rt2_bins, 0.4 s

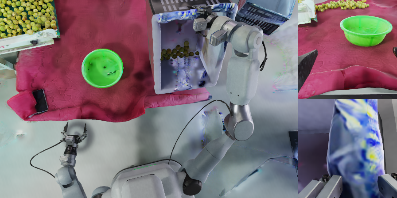R 733 -352 976, 80 43 -42, 48 -5 87, 13. L 418 317 534, 92 -29 -27, -30 -95 -1, 101. Camera 254 -54 1843, 15 -5 -99, -23 -97 2

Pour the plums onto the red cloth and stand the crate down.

0 181 188 96 126 121 136 255 128 128 128 128 128 128 0
